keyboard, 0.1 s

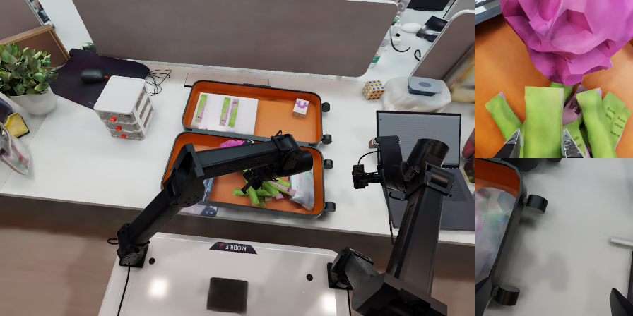R 387 655 354, -4 83 56, 100 0 7, 88. L 64 757 401, -32 89 34, 68 -3 73, 25. Camera 842, 2 85 52, 100 -2 0

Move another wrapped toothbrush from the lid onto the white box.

L> x25
